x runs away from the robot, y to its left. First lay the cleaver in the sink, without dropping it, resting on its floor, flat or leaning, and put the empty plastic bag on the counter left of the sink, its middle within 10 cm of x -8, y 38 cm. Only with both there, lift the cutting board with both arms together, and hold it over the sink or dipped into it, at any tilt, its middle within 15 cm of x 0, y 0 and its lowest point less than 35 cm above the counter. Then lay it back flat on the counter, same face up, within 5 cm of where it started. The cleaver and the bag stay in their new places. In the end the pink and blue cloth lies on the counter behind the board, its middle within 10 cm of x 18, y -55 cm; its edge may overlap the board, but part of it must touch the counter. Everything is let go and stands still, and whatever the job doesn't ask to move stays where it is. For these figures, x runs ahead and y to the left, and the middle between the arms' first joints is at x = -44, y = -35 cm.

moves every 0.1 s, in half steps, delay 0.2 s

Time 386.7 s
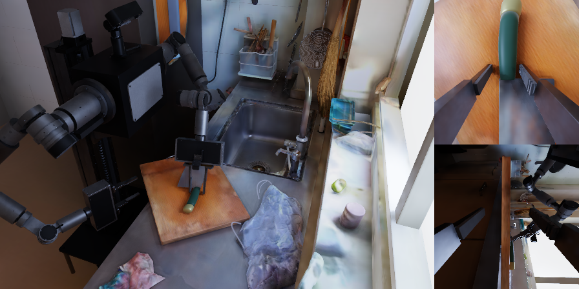C534 R432697478572501569502400500070e318659435 L485694466492590458402500518036e502652562

L500500500500500500474
L500500500500500500474
L500500500500500500474
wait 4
L506494501e500500500
L523478505498502498490e500500502
L544458512495502495490e503502504
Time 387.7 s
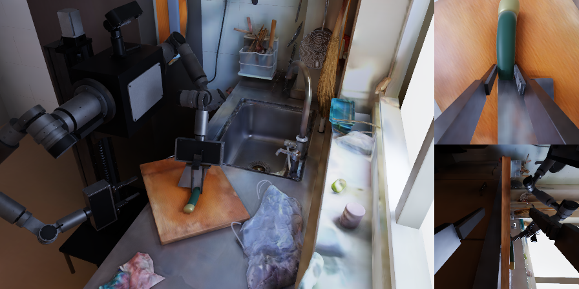C534 R432697478572501569502400500070e318659435 L485694466492590458402500518026e502652562

L568440520495502493490e503504506
L586430532495500491490e501504506
L600428548493498491490e501508508
L609430567495498493490e501510510
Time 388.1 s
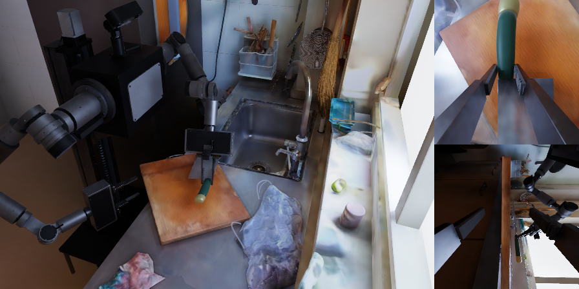C534 R432697478572501569502400500070e318659435 L496684470495589455402504519026e502652563

L612440587497496494490e501508508
L606454602498494498490e499510508
L594470614500492500490e497510508
L578486620503492504490e497510507
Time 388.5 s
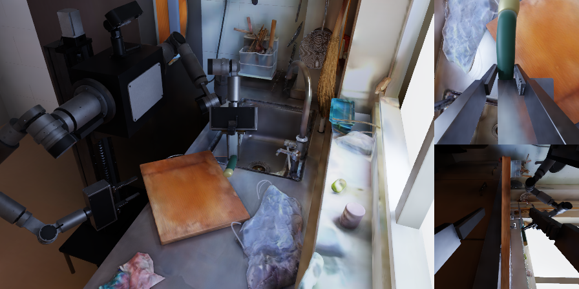C534 R432697478572501569502400500070e318659435 L519671486500588453402510518026e503654565

L560498617503492506490e497510505
L540506605501494508490e495510505
L523510590501494508490e496508503
L510510567501496508490e496506503
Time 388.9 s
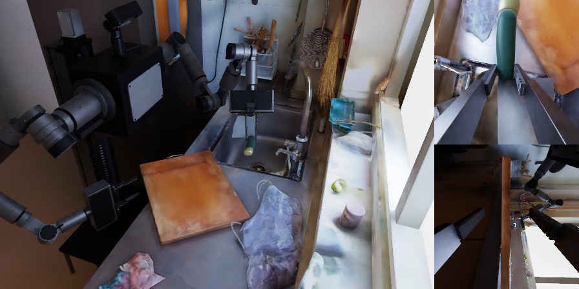C534 R432697478572501569502400500070e318659435 L534668511500589454401507513026e502656566

L504506538e498502500
L502502512e500500500
hold
hold
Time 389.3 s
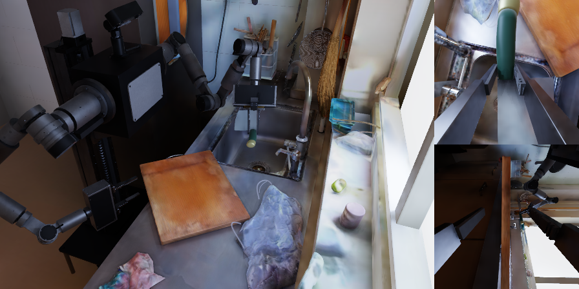C534 R432697478572501569502400500070e318659435 L536670522497589455401503511026e501657566

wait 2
L505500503e500500500
L513504508498500500490e500502502
L525508517494500499490e501504504
L534514527492498499490e499506506
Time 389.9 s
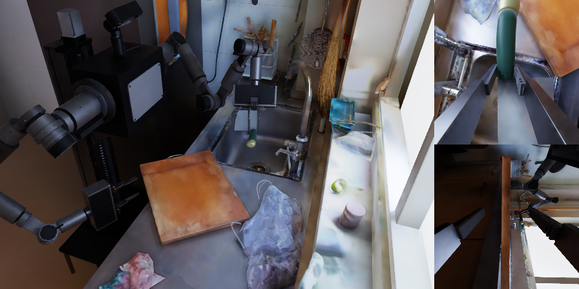C534 R432697478572501569502400500070e318659435 L537670523497589454401502511026e501657566

L542522536492498497490e499508506
L547528546492498497490e499508508
L549536555492498497490e499508508
L548544564491498495490e497508508
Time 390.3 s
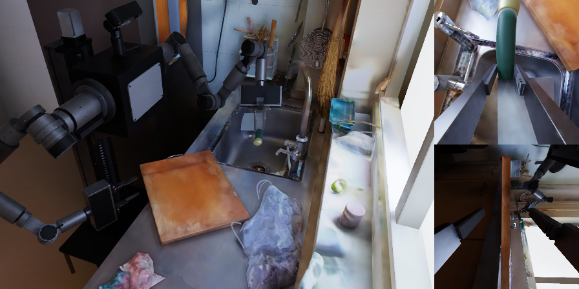C534 R432697478572501569502400500070e318659435 L544674529498586449401505511026e501659568

L543552571493496495490e497510508
L533560574495496497490e497510508
L523564575495498497490e497508507
L515566577e497506507
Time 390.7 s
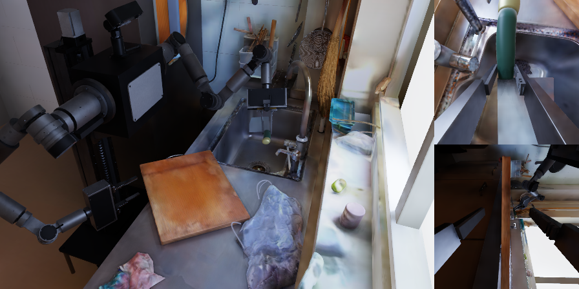C534 R432697478572501569502400500070e318659435 L554684543502583444401509510026e501660569

L505568574498498498490e497506507
L496566567e497506505
L488560558498500498490e496506503
L485552549e496504503
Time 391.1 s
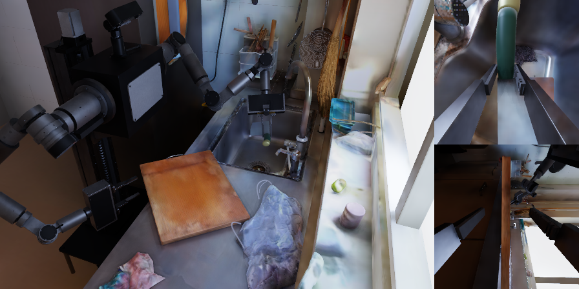C534 R432697478572501569502400500070e318659435 L556698559504581442401511509026e500662571

L483544539e498504502
L486532526500502500490e498502502
L490518516e500502502
L497506507e500500500
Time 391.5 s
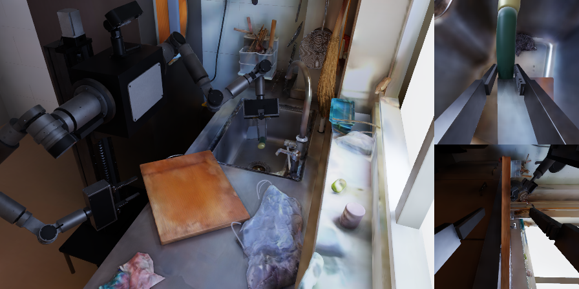C534 R432697478572501569502400500070e318659435 L553708568504581441401512509026e499663571

hold
hold
hold
hold
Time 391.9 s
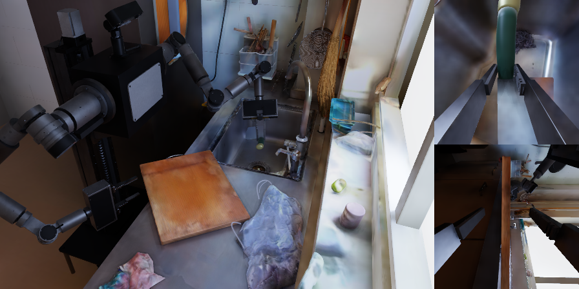C534 R432697478572501569502400500070e318659435 L552710570504581441401512510026e499663571

L502506502e500498500
L503520506505502503490e504496501
L504540512509506507490e509494505
L502556516511510508490e513492506
L501570518511514508490e515488508
L497578519511518508490e520486509
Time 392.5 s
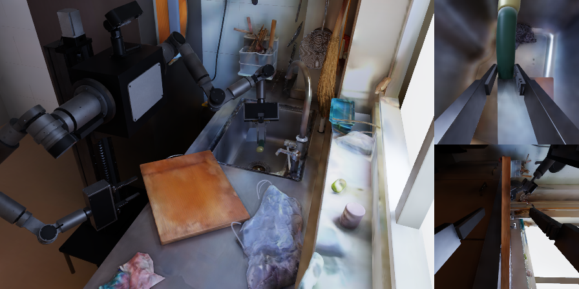C534 R432697478572501569502400500070e318659435 L553716572500583445401509514026e501662572

L492580515513524508490e520484511
L487578510513530506490e520484511
L485574506511534504490e520482511
L486566500508536503490e522482511
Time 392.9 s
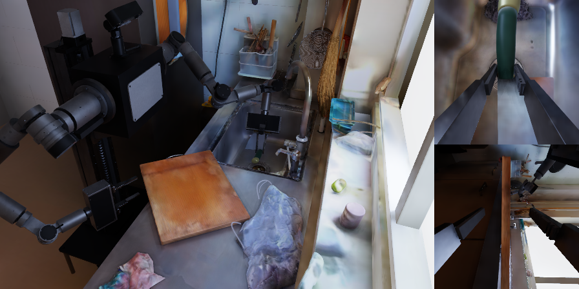C534 R432697478572501569502400500070e318659435 L552733575487588454405501530026e504659574

L489556494506536501490e520482511
L492546489504534497490e516484510
L496534486501530496490e513488508
L496524488500522498490e511490506
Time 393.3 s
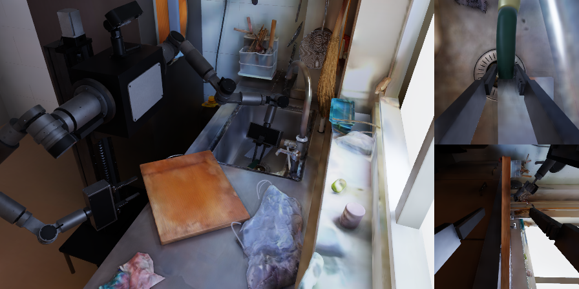C534 R432697478572501569502400500070e318659435 L549746574474590464416498555026e508656576

L499512492500514498490e507494505
L500504498e502498502
hold
hold
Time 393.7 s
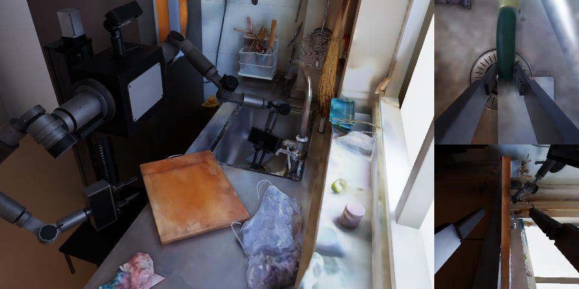C534 R432697478572501569502400500070e318659435 L548751573471590468425499566026e510654577

hold
hold
L500500500500500500540
L500500500498500500540
L500500500500500500536
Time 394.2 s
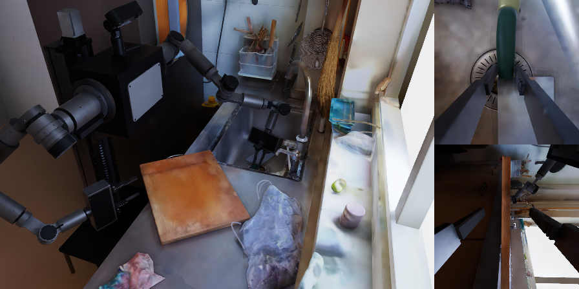C534 R432697478572501569502400500070e318659435 L548751573471590468425499566028e510654577

L500500500500500500523
L500500500500500500510
hold
hold
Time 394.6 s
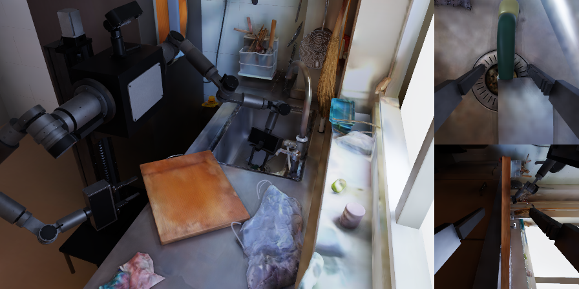C534 R432697478572501569502400500070e318659435 L548751572471590468425499566067e510654577

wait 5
L500498500500496500500e500500502
L504490501500486502500e498504500
L509480505499474504500e496506501
L513470504499464506500e494508499
L518460501497456507500e492512497
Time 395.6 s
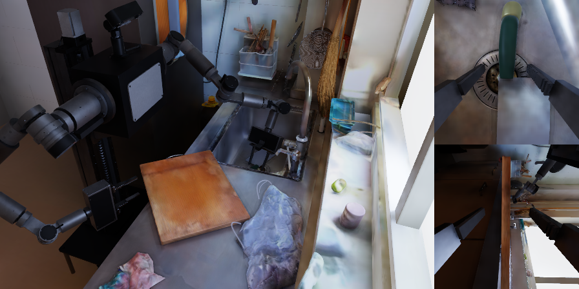C534 R432697478572501569502400500070e318659435 L549749573472590466421498561067e510654577

L522448499495452505500e489514496
L528436496491450505500e487514494
L531426489486450504500e487514496
L532414487484452502500e485516494
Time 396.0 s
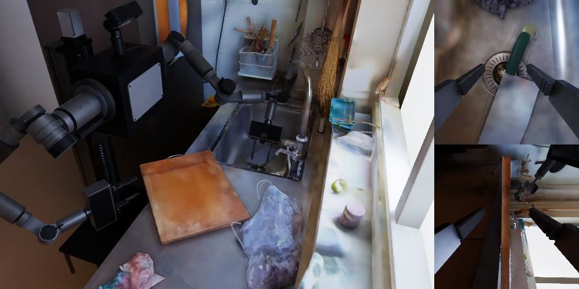C534 R432697478572501569502400500070e318659435 L553739573481588455405496531067e508656576

L527406480482456501500e483516492
L521402477482462499500e482514490
L512400474479468497500e483514492
L504402473479476497500e485512494
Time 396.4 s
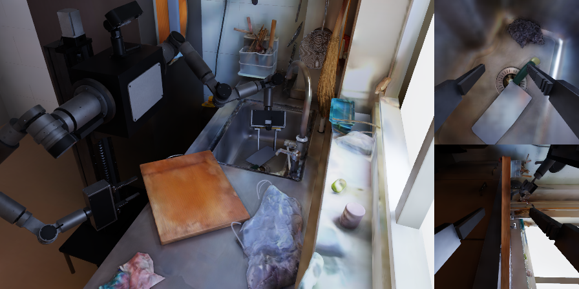C534 R432697478572501569502400500070e318659435 L560720569498581442400495497067e505660575

L494410475481482497500e487510494
L489422477483486496500e489510496
L485436482488492498500e492508497
L488454486492496497500e494506499
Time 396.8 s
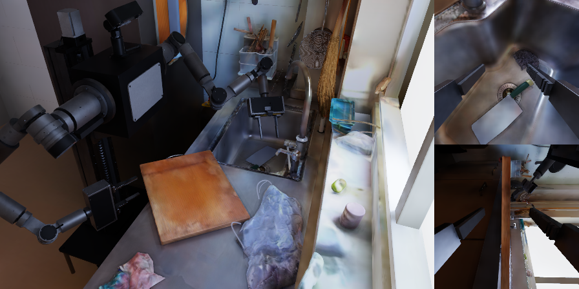C534 R432697478572501569502400500070e318659435 L560700564511572431402496479067e502662573

L493474491494498499500e496504499
L495490497e498500498
hold
hold
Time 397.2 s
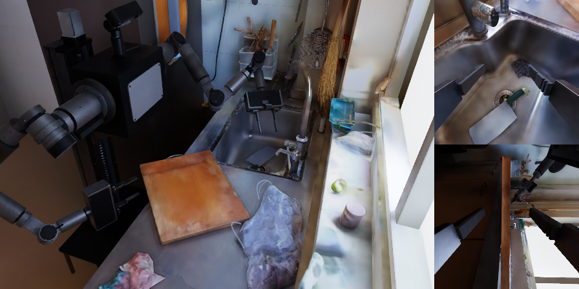C534 R432697478572501569502400500070e318659435 L558692561514568428403495477067e501663573

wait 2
L499494490500502500500e498500498
L495480464502510500500e497498494
L486462429502520502500e499494490
L470450403505528503500e498492488
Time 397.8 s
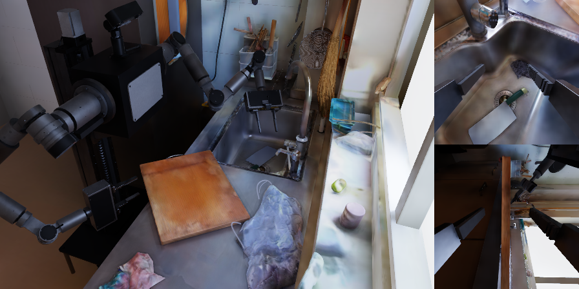C534 R432697478572501569502400500070e318659435 L558691559513568428403495478067e501663573

L454446392507532505500e498490486
L438450392511534506500e498488484
L427458402515534504500e497488482
L427470420515530504500e498488484
